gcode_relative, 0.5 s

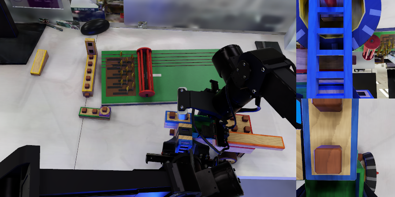R 315 -133 137, -1 29 -96, 100 0 -1, 52. L 275 -86 128, 86 1 -51, 0 100 1, 32. Camera -10 8 700, 57 0 -82, 7 -100 5

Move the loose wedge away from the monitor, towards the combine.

T1 G91 G1 X0.6 Y-2.3 Z-2.0 A-0.5 B-0.1 C0.5 S65.1
T2 G91 G1 X-0.5 Y-0.1 Z1.8 A0.0 B-0.5 C0.0 S44.4
